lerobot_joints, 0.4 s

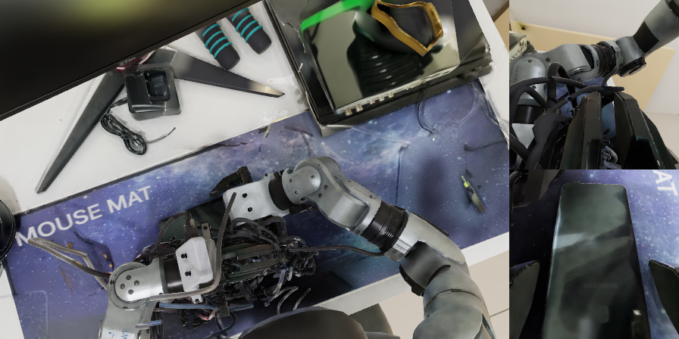R joints -38 -21 32 0 -1 24 62, 233 39 22, -3 81 -59, 100 2 -2, 81. L joints -16 31 -1 -42 -38 47 -67, 157 -5 175, -10 -99 -4, -98 9 17, 10. Camera 158 17 843, 16 -5 -99, -32 -95 0
{"right_j1.pos": -38.1, "right_j2.pos": -21.0, "right_j3.pos": 31.9, "right_j4.pos": -0.2, "right_j5.pos": -1.5, "right_j6.pos": 24.1, "right_j7.pos": 62.3, "right_grip.pos": 99, "left_j1.pos": -16.4, "left_j2.pos": 31.2, "left_j3.pos": -0.8, "left_j4.pos": -41.7, "left_j5.pos": -38.3, "left_j6.pos": 47.4, "left_j7.pos": -66.5, "left_grip.pos": 12}

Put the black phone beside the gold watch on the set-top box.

{"right_j1.pos": -38.1, "right_j2.pos": -19.2, "right_j3.pos": 33.8, "right_j4.pos": 2.8, "right_j5.pos": -3.4, "right_j6.pos": 22.3, "right_j7.pos": 60.1, "right_grip.pos": 49, "left_j1.pos": -16.5, "left_j2.pos": 31.2, "left_j3.pos": -0.9, "left_j4.pos": -41.7, "left_j5.pos": -38.3, "left_j6.pos": 47.0, "left_j7.pos": -66.4, "left_grip.pos": 0}
